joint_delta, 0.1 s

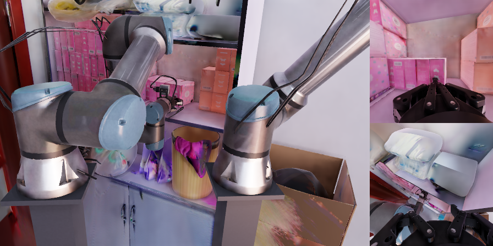R joints -43 -53 -109 -85 68 -136, 377 -163 450, 52 1 -85, -2 -100 -3, 88. L joints -104 -157 -103 77 84 -180, 668 -100 42, 94 -34 -6, -34 -94 0, 0. Camera -564 -3 373, 93 -12 -35, -11 -99 5

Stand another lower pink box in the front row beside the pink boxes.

L493499507495507500500
